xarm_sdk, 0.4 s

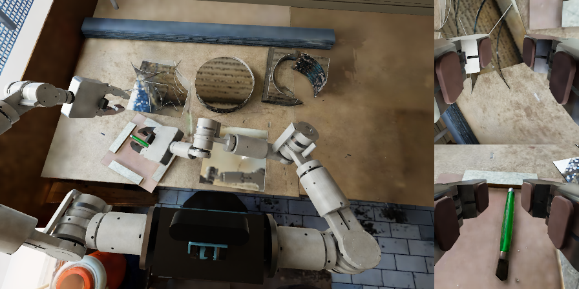R 389 386 96, 28 74 -61, 93 -37 -3, 52. L 558 475 132, 44 -27 -86, -73 45 -51, 51. Camera 68 -9 1088, 31 2 -95, 8 -100 1
right.set_servo_cartesian([388.7, 386.0, 96.5, -177.2, -52.6, 65.8])
right.set_gripper_position(435)
left.set_servo_cartesian([557.5, 474.5, 132.3, -149.1, 0.2, -121.6])
left.set_gripper_position(427)

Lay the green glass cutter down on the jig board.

right.set_servo_cartesian([389.0, 385.2, 94.8, -177.4, -52.4, 65.9])
right.set_gripper_position(426)
left.set_servo_cartesian([553.9, 476.5, 127.2, -149.3, 0.0, -121.6])
left.set_gripper_position(426)
